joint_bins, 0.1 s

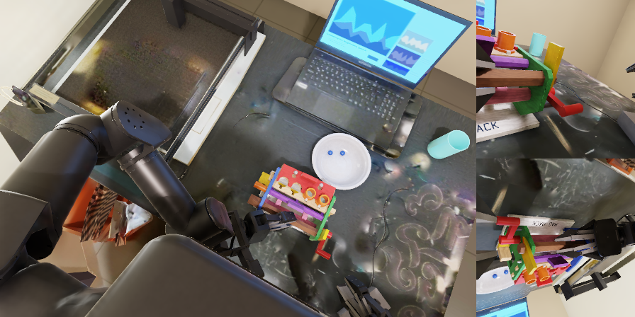R joints -1 -89 71 -111 24 -18 -31, 207 -264 131, 54 71 -45, 64 1 77, 31. L joints -54 25 -128 -112 9 43 49, 283 -72 94, 64 -70 -32, -45 0 -89, 20. Camera 166 16 899, 24 13 -96, 49 -87 0

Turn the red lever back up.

127 131 128 129 126 128 133 75 128 128 128 128 128 126 127 0
